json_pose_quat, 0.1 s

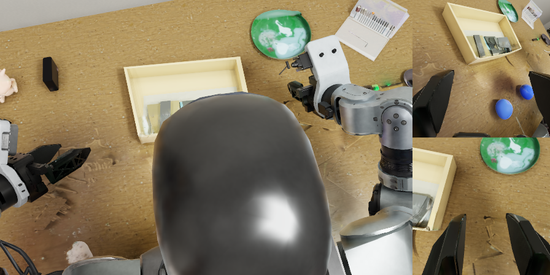R 313 -166 123, 68 18 -71, 21 -98 -5, 35. L 222 218 162, 60 -66 -46, -38 -74 56, 70. Camera -22 40 764, 37 -4 -93, -12 -99 0
{"right": {"position": [0.313, -0.166, 0.123], "rotation": [0.063, -0.919, -0.089, -0.378], "gripper": 0.035}, "left": {"position": [0.222, 0.218, 0.162], "rotation": [0.357, 0.851, -0.065, 0.379], "gripper": 0.070}}

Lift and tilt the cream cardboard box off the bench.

{"right": {"position": [0.344, -0.125, 0.093], "rotation": [0.025, -0.932, -0.054, -0.358], "gripper": 0.034}, "left": {"position": [0.243, 0.195, 0.151], "rotation": [0.446, 0.827, -0.034, 0.341]}}
